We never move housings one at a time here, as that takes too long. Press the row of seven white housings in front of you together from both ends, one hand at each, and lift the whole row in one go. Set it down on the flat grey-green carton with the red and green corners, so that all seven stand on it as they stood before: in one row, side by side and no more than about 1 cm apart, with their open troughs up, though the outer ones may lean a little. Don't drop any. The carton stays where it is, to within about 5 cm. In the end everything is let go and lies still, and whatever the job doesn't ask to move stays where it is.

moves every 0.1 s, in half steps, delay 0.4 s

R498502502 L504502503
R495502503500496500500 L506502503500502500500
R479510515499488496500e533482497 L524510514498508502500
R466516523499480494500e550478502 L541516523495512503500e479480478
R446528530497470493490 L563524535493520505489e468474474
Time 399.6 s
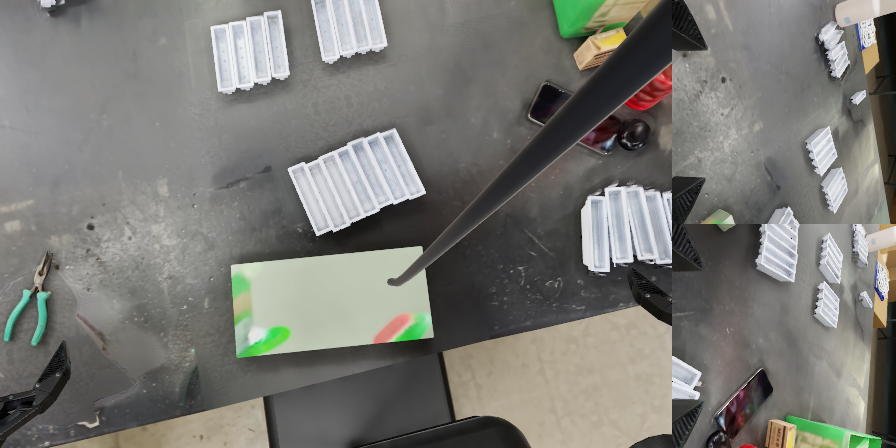C580 R608699280456558569585503552103e594678165 L392698251518556581597503477103e444682147

R435534540497464491490 L579536537489526506489
R425534550498458489484 L590538547491528507484
R421534552498456489488e572490577 L593538552491530507489
R421536552498454489486 L595538552491530507487e438490518
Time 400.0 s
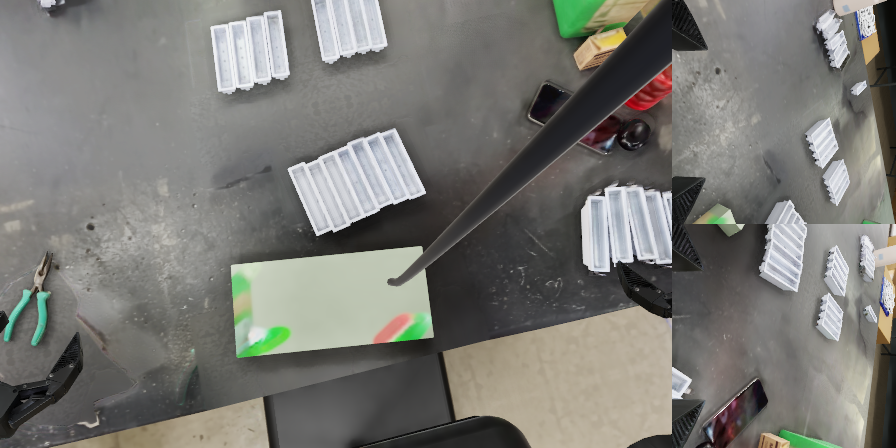C580 R602702284450560562578500563102e602675168 L399701255523559578595504469102e441680146

R422538552496454489490 L594534554491530507491e434492530
R424536552496456489487 L597534550491530507487
R424532554498456488490 L592532554492530509490
R422534554500456488487 L592534554491530507487
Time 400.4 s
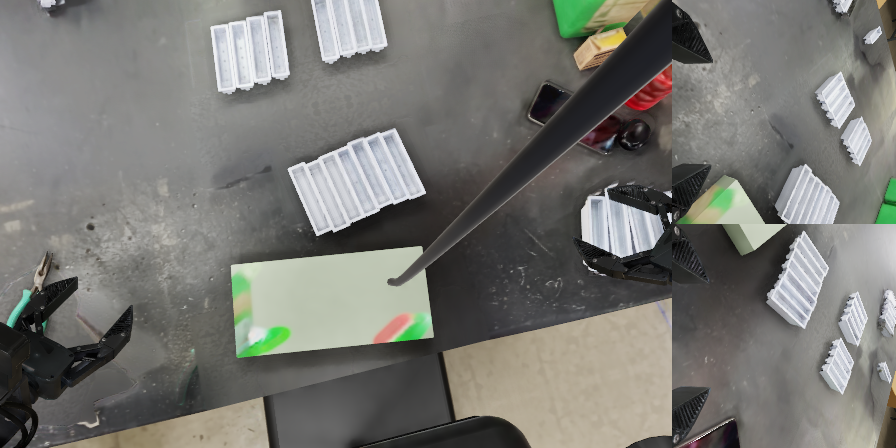C580 R587710294438565544555496583084e614674182 L417709265534565568587505451084e433678147

R422532554500456490490 L590534555491530507491
R424532554498456489490 L590532557492530509491
R425530559498456488494 L590532559492530509494
R425528561500456488500 L588530559495530507500
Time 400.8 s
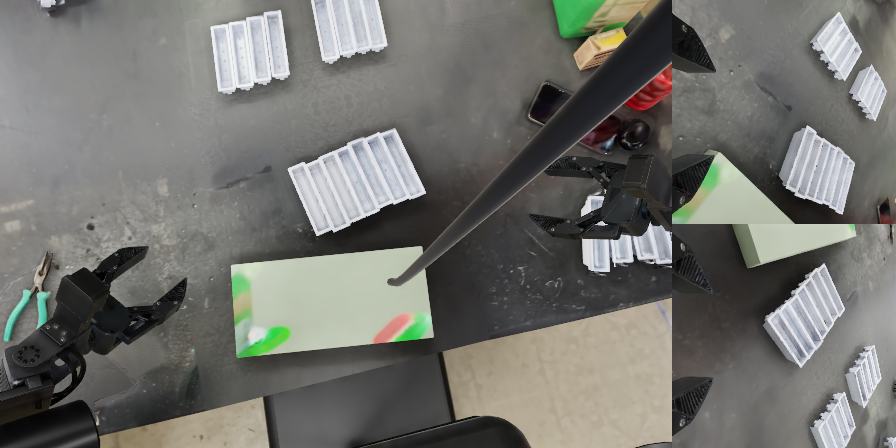C580 R571717304433571522526495596070e621672204 L436717275544571555575504434070e421679158

R421526562500456490500 L587528561495528507500
R423526560499458492500 L584528558493528507500
R425522561499462492500 L582526556495528507500
R441516549499470492500 L565518549497520506500
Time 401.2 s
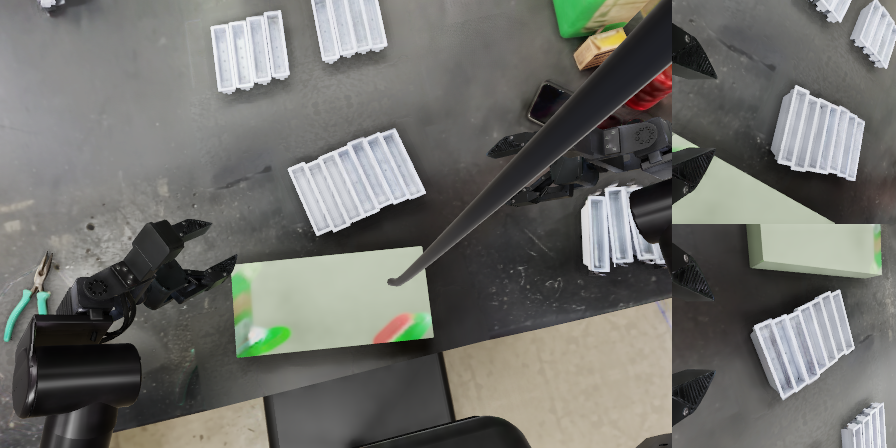C580 R557726313436577499493496600061e616671230 L455725285550577540560503420061e413680178

R453510539499476494500 L554512539497516504500
R476504524501486496500 L532506526498510502500
R486500514500494498500e485476528 L518500515
R497500506e500484512 L505498507
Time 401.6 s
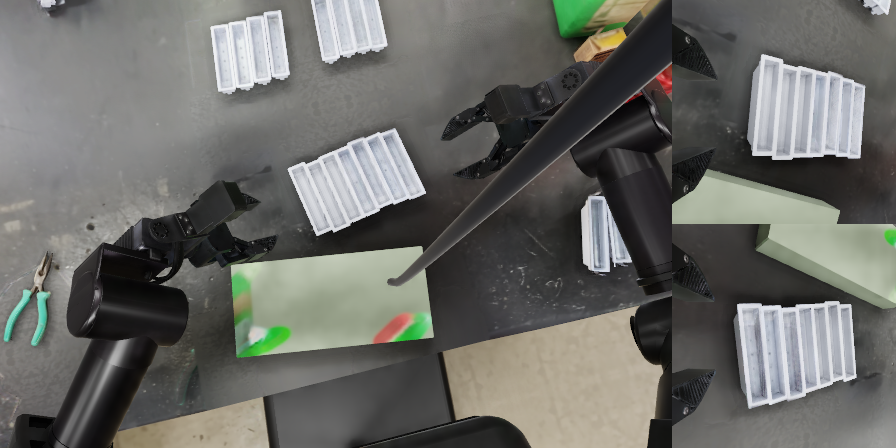C580 R542732323444581481466499594061e600669252 L471732294552581526544500410061e413681197

R506502503
hold
hold
hold
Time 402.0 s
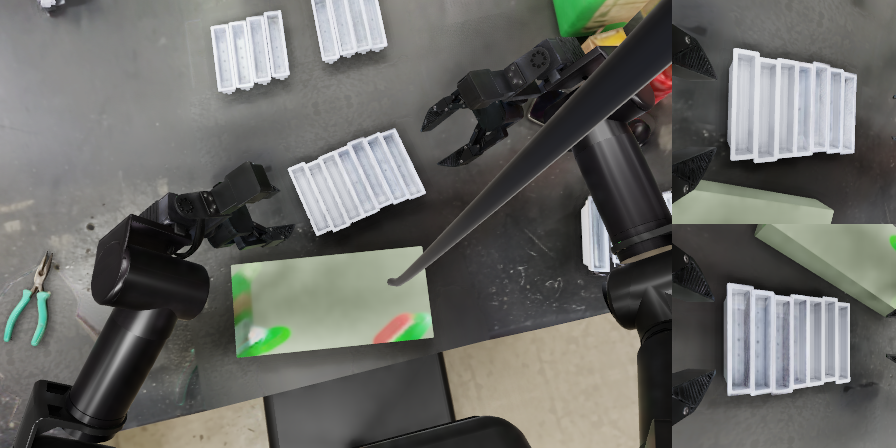C580 R539733326447582477460500592061e593665260 L475733298553582523541500409061e416682204

hold
R499504504 L500506502
R497508504 L499510504
R489528506 L500530510
R483546507 L501546516
R480558499 L508558513
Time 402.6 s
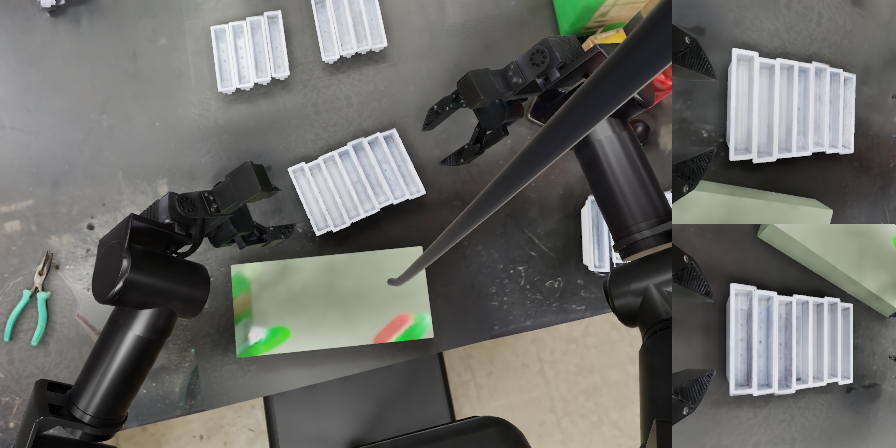C580 R539733326447582477460500591061e591664261 L475733298553582523541500409061e416682204

R478560496 L516562513
R483544493 L519548507
R485524495e465488515 L515530505
R488510498 L511512508
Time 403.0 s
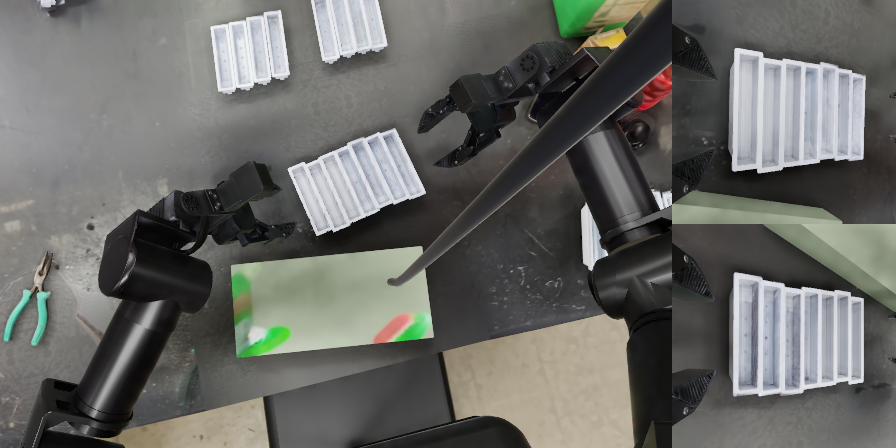C580 R537742327447582477459499591061e585662264 L475741300553582523540500409061e418683205

R484502497 L511504506
R486498500 L511498508
R484498497e534528477 L511498508
R485498495e541532472 L511500508
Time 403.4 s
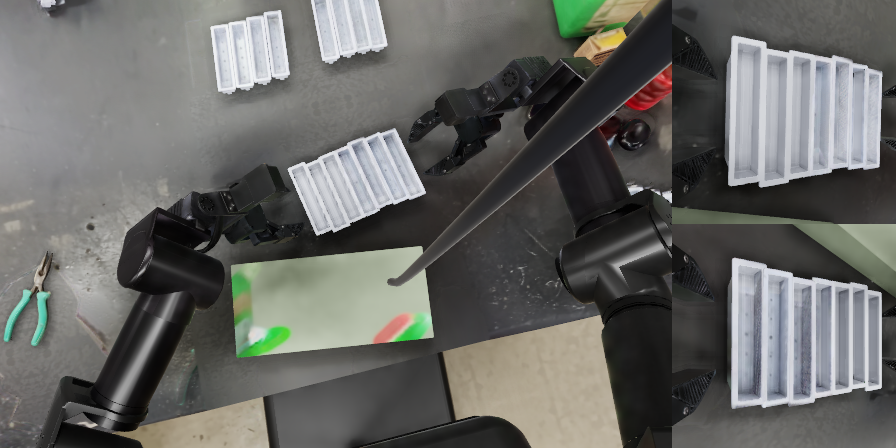C580 R534749325448582477460500591061e577660268 L478748301553582523540499409061e422685206

R497510483e533530475 L513500506
R486504488 L513500506
R487500492 L513500508
R489500494 L511500508
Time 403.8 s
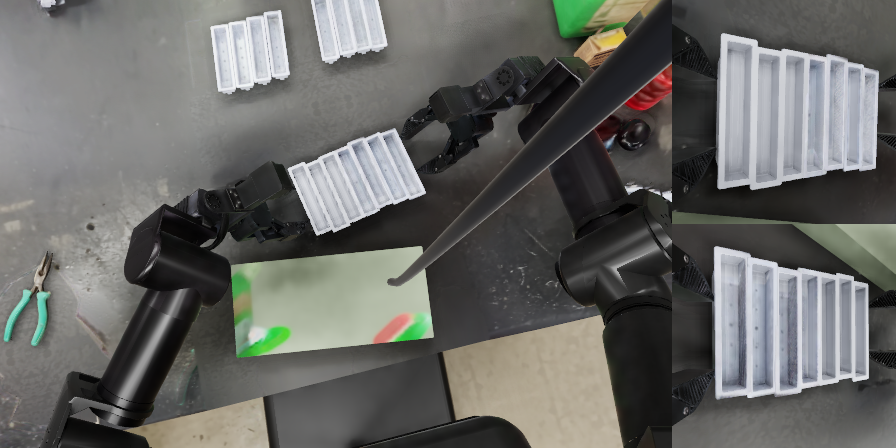C580 R531748325448582477460500591061e578662267 L481748303553582523540500408061e423685207

R487500494 L513496506
R487500494 L513494504
R488498496 L512494504
R494498499 L507496505
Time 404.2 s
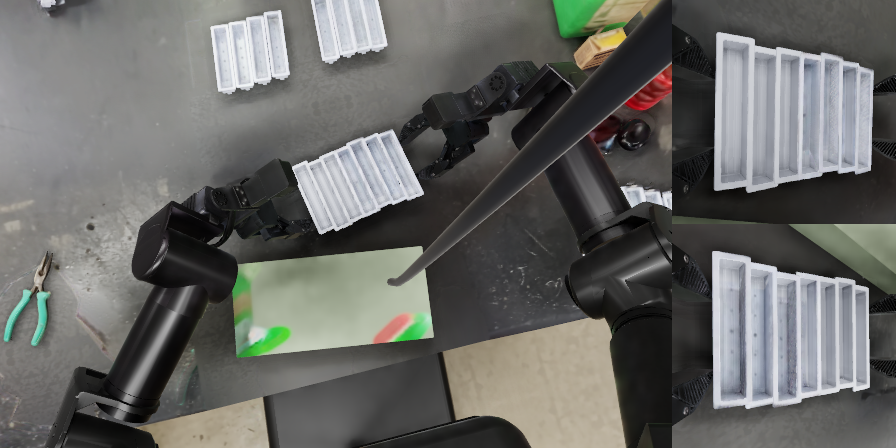C580 R530749324448582477460500592061e581665264 L482749304552582523541499409061e425686209

R494498499 L507494505
R494496499 L508494503
R494496499 L508494503
R494498499 L508494503
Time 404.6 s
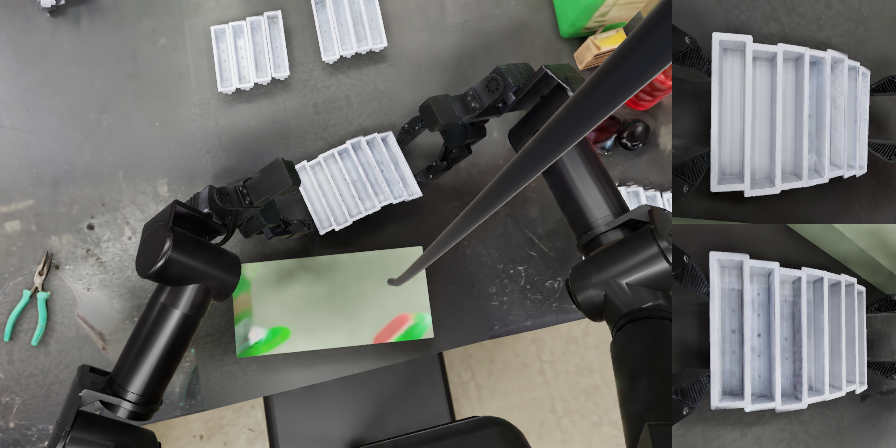C580 R529749323448582477460500592061e581666263 L483749304552582523541499409061e425686209

R494498497 L506496503
R494498499 L506496501
R494498499 L506496501
R494498499 L504496501
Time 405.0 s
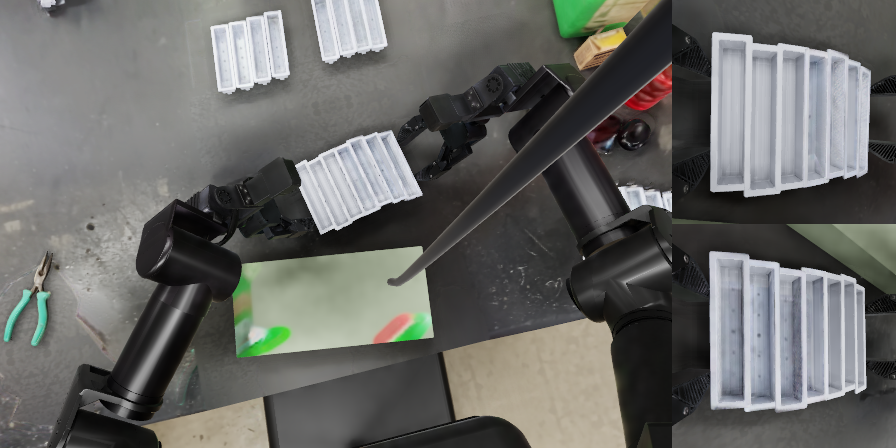C580 R529749324448582477460500592061e582666263 L483749304552582523541499409061e425686209

R494498499 L504498501
R494498499 L504498501
R494498499 L504498501
R494498499 L504498501
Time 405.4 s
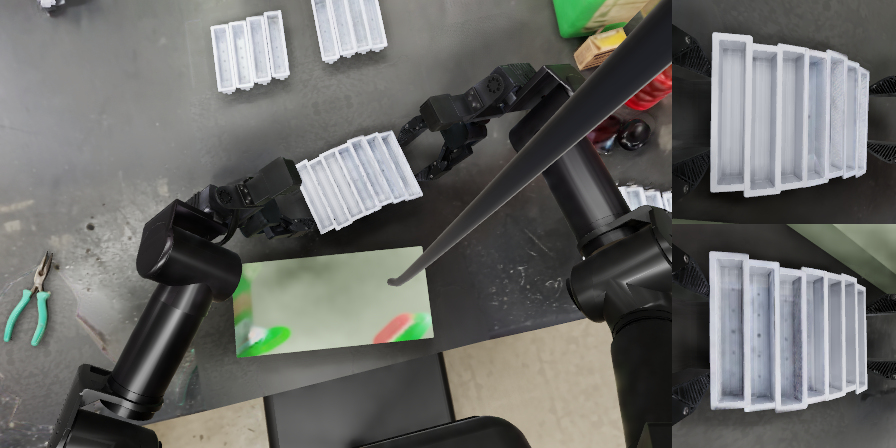C580 R529749323448582477460500592061e582666263 L483749304552582523541500409061e426686209

R494498499 L504498501
R494498499 L504498501
R494498499 L504498501
R494498499 L504498501
R492492499 L504492501
R492488499 L504488501
R494466499 L506464501
R492448497 L506444501
R493430495 L504426501502504500500
R492424487502502502500 L503420494
R490440460502506502500 L498436473502508498500
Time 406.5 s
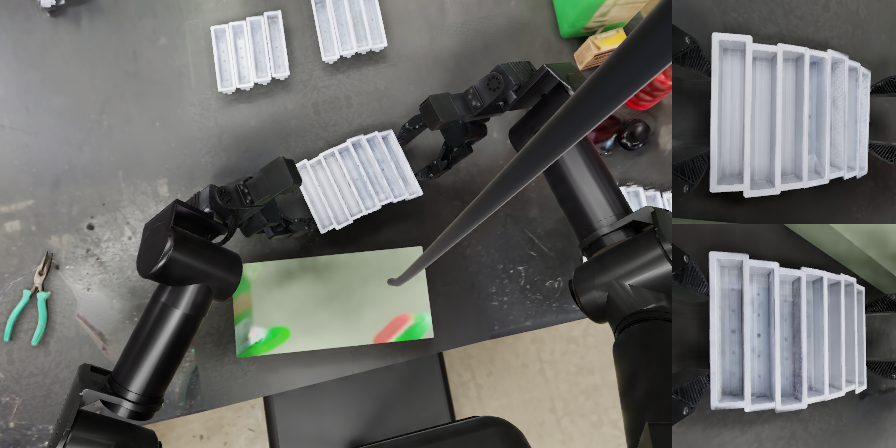C580 R529746323448582477460501592061e585666262 L483747304552582523541499409061e425685210

R489458433502506502500 L496454453502512498500
R489482405500508502500 L487482429498514500500
R488494391500512502500 L485496417498516500500
R487502382498512502500 L485504408498516500500
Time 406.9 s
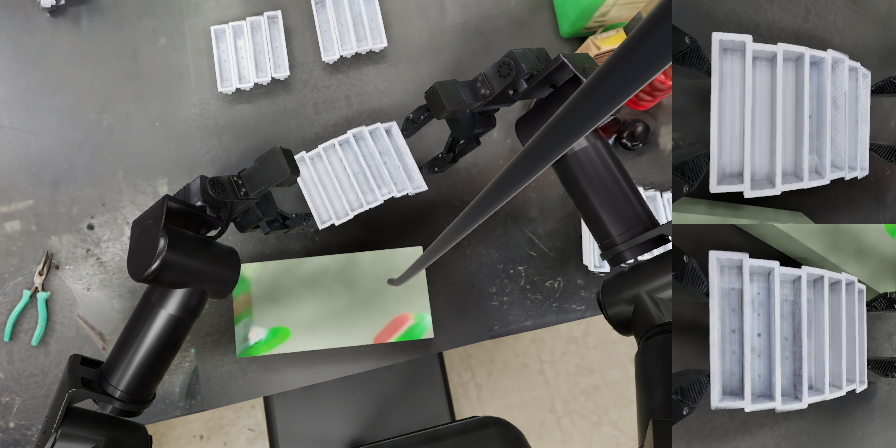C580 R528732321447582479463500593061e595668255 L483732303552582523539501408061e421683209

R487502380498512502500 L487506407498516500500
R487502380500512502500 L487508407496516499500
R487502380500512502500 L487508407496516499500
R487506380498512502500 L487510407496518499500
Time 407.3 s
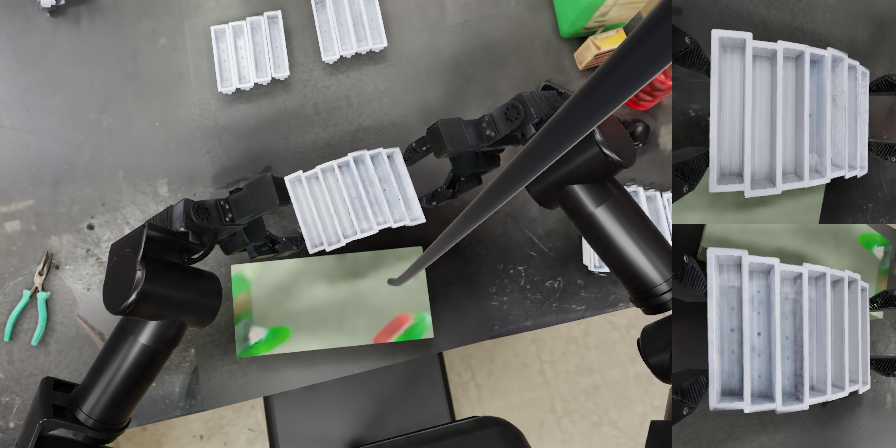C580 R527729303445582485473500596061e608673240 L480729289554582518530502405061e414681201

R488508378498510502500 L487512405496518499500
R489514393498508500500 L490518415496514499500
R489518407498508500500 L492524426496512499500
R492518438 L496524451496508499500
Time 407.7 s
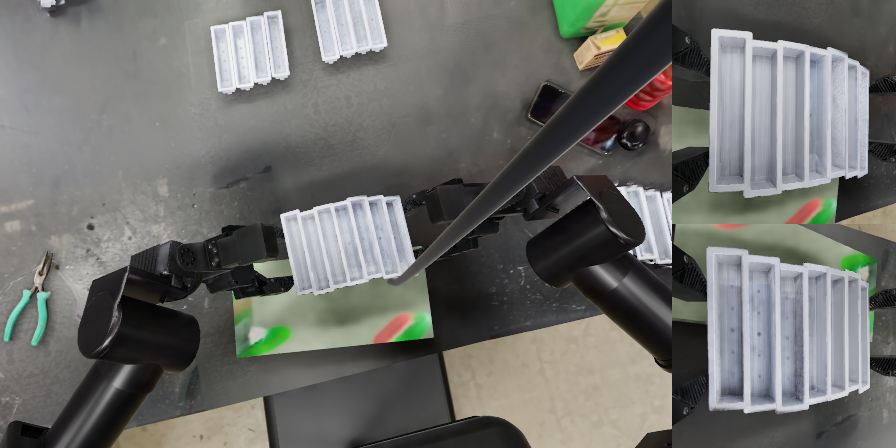C580 R525730281444582491484499599061e617674223 L477729272556582512519502402061e407677188

R494516463 L499522469
R496508485 L500514486
R495504491 L499508492
R497500495 L499504494
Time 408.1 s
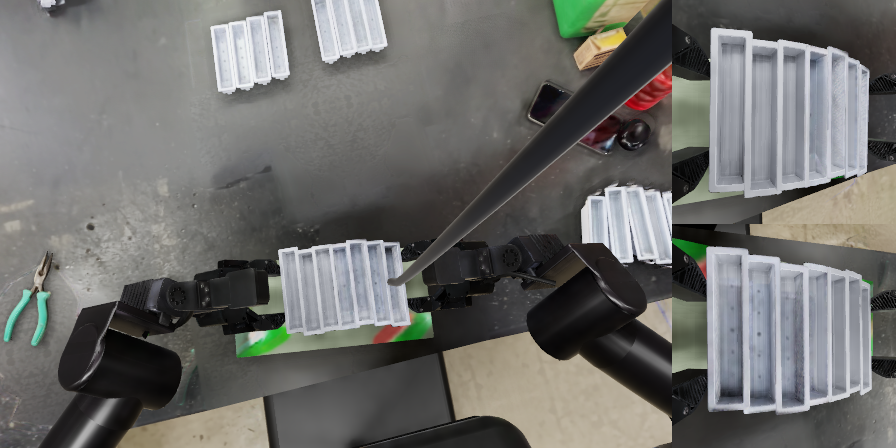C580 R524734264443582495490500600061e620674211 L475733260557582507511501401061e403673179

R497500495 L499502494
R497500495 L501502496
R497500495 L501502496
R497500495 L501502494
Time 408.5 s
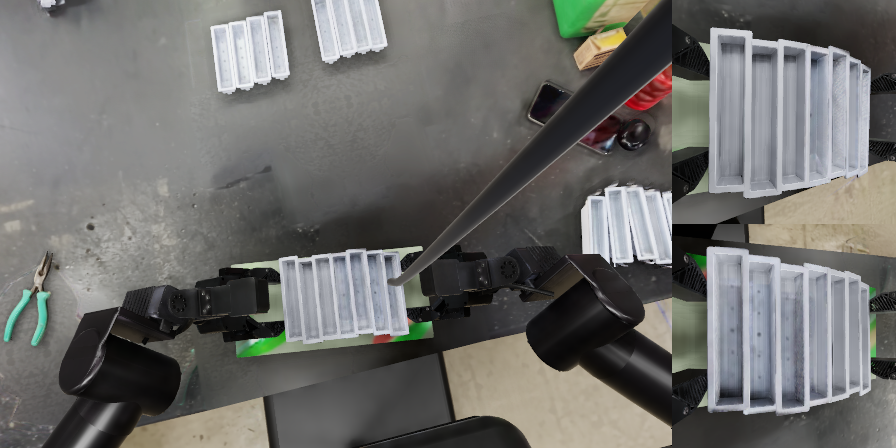C580 R524735263443582495490500600061e621674209 L475734258557582506510500401061e403672178

R497498495 L501502496
R497498495 L501502496
R497498495 L501502496
R497498495 L501502496
R497500495 L501502496
R497500495 L501502496
R497498495 L501502496
R497498495 L501502496
R497502495 L501504496
R497504495 L501506496
R499510496 L501512496
R501516496 L499518496
R501516496 L499516496
R503510496 L497512495
R504504499 L494508497
R506502499 L492506497
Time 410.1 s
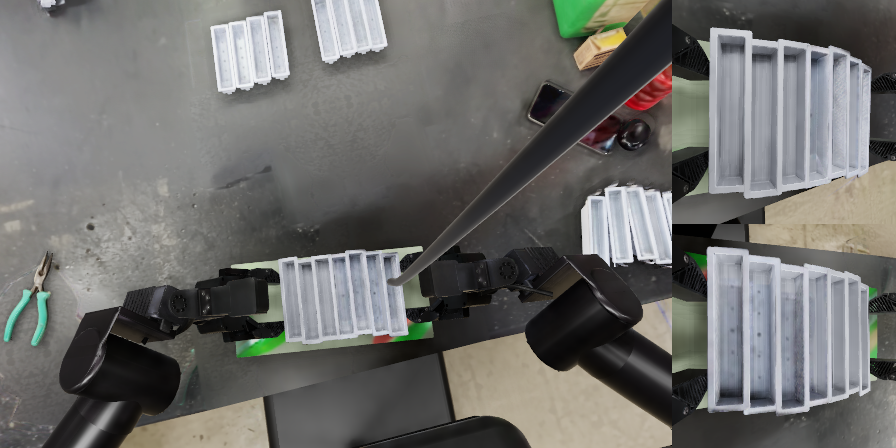C580 R523737263443582495490499599061e621674209 L475736258557582506510500401061e403672177

R508502501 L492504499
R508502501 L490504498
R510502504 L488504498
R510502504 L486506500
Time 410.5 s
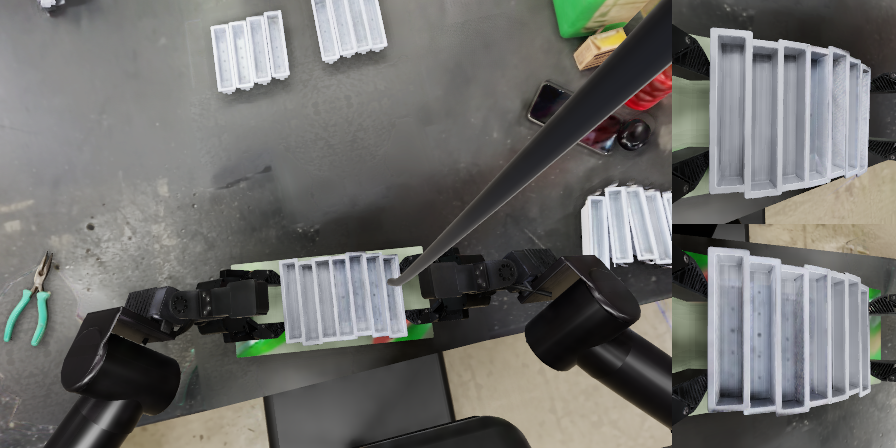C580 R524738262443582494489500599061e621674208 L475737258558582506510500400061e403672177

R511502506 L486506500
R512504504 L486506500
R512504504 L486504498
R512504504 L486506498
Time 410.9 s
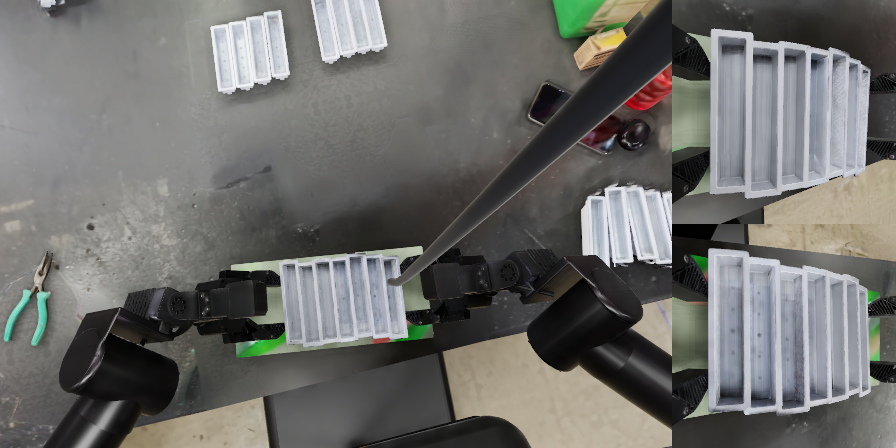C580 R524737262442581494489500599061e621673208 L475737258558581506509500400061e403672177

R513502506 L484506497
R513502506 L484504497
R521498508 L476500498
R527494507 L470496497
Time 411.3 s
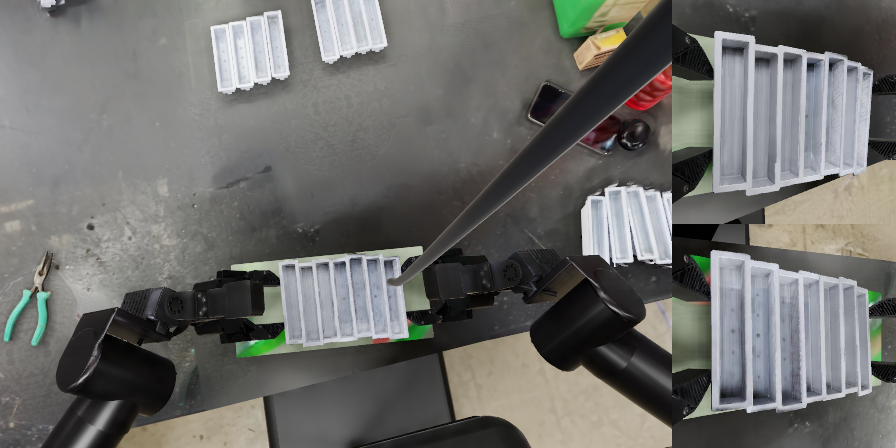C580 R525738262442582493489500599061e622672208 L474737258558581506510500400061e402671176

R531476507 L466478496
R529458507 L468460495
R523448508 L474452498
R517448507 L480452499
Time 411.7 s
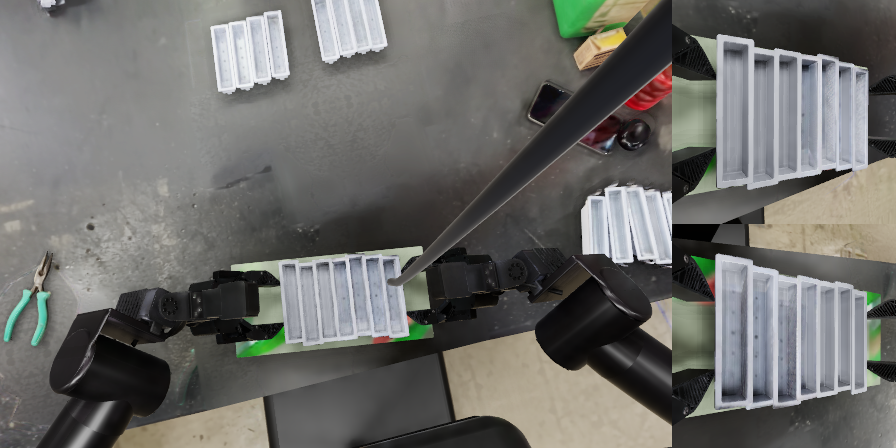C580 R527736262442581494489500599061e624671207 L472736258558581506510500400061e401670176

R511466506 L486468500
R509484508 L488486500
R509496506 L490498498
R509500506 L490502498
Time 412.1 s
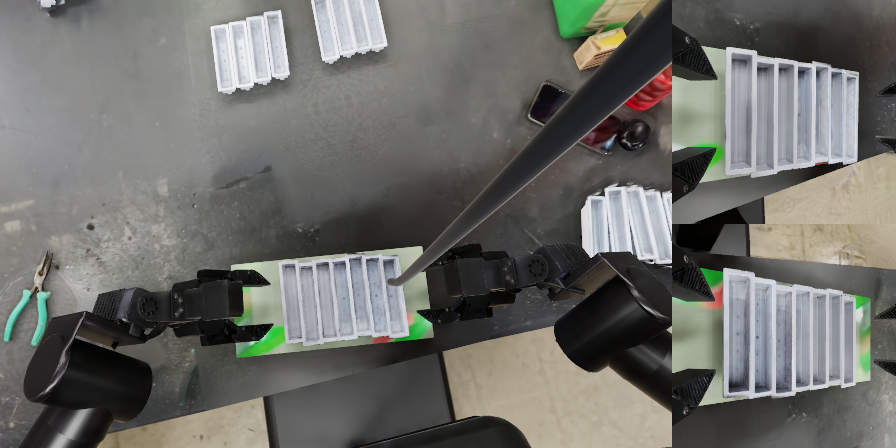C580 R530726262442581493489500599061e626668207 L469726257558581506510500400061e399667175

R509504506 L490504498
R509504506 L490504498
R509504506 L490506498
R509504506 L488506498
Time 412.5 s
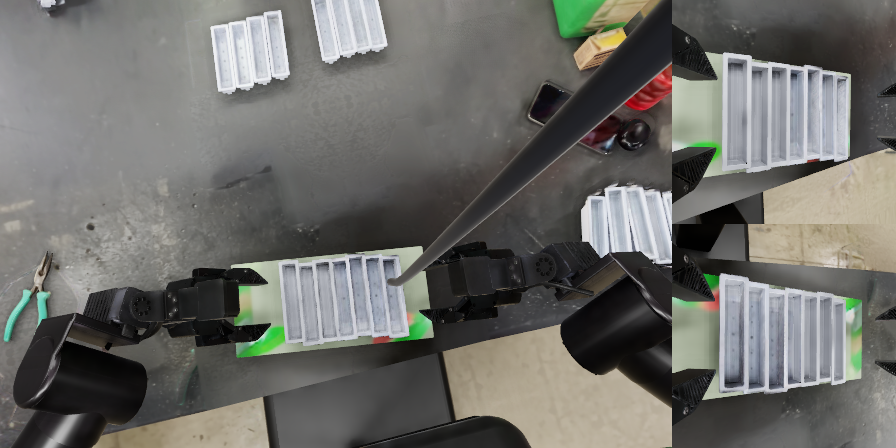C580 R530724263442581494488500599061e627667208 L469723257558581506510500400061e398666175

R506504503 L492504501
R504502503 L494504501
hold
hold
hold
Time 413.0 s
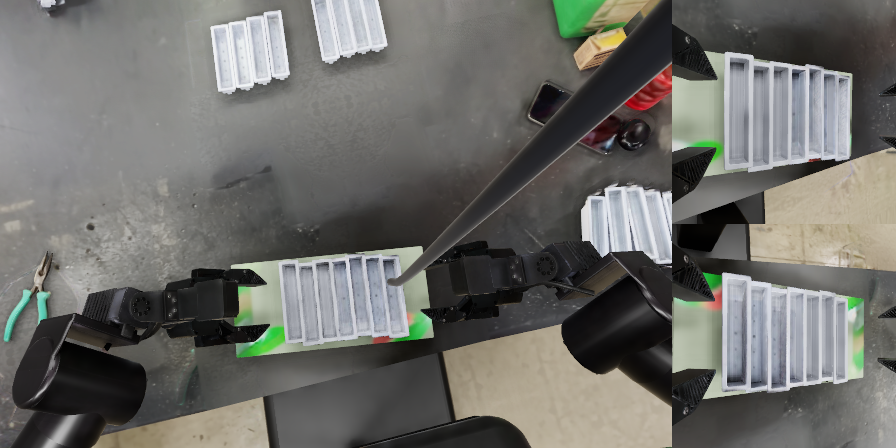C580 R531724263443582494489500599061e627667208 L468724257558582506510500400061e398665175

hold
hold
hold
hold
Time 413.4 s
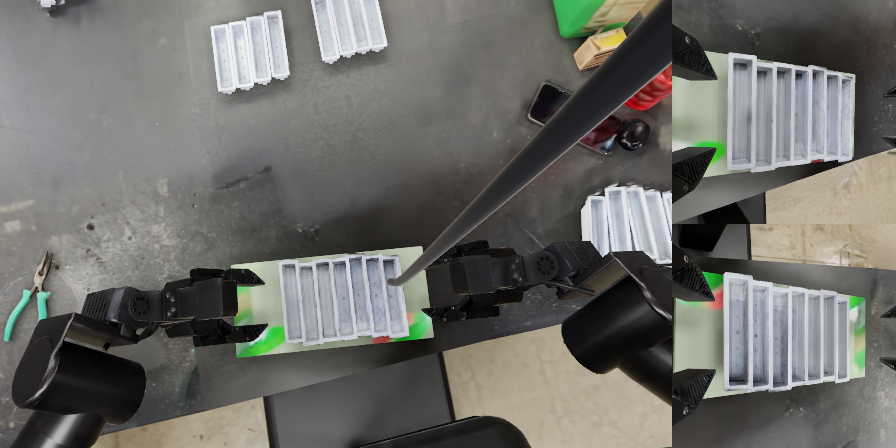C580 R531724263443582494489500599061e627667208 L467724257557582506510500401061e398665175

hold
hold
hold
hold
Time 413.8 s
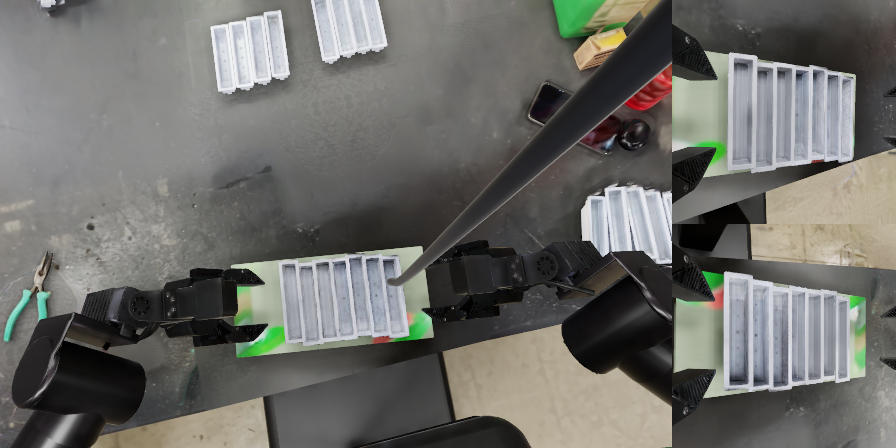C580 R531724263443582494489500599061e627667208 L467724257557582506510500401061e398665175

hold
hold
hold
hold
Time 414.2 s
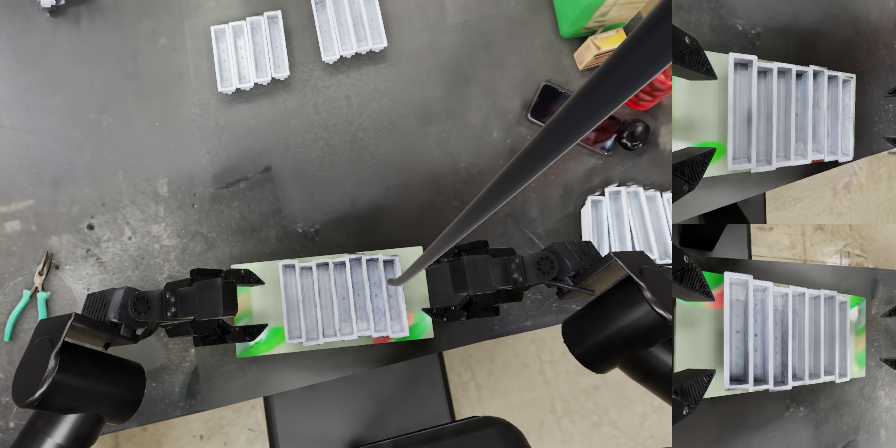C580 R531724263443582494489500599061e627667208 L467724257557582506510500401061e398665175

done
